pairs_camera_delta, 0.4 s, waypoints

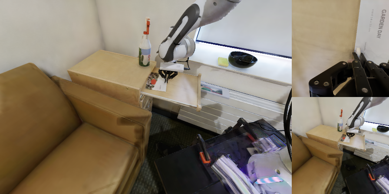R 144 -113 842, -4 71 71, -99 -14 9, 9. Camera 486, 4 -72 -70

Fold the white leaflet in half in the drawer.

position x=+94 y=+4 z=-32 rotation rx=-0.7 ry=-0.9 rz=-0.6 grip=-8
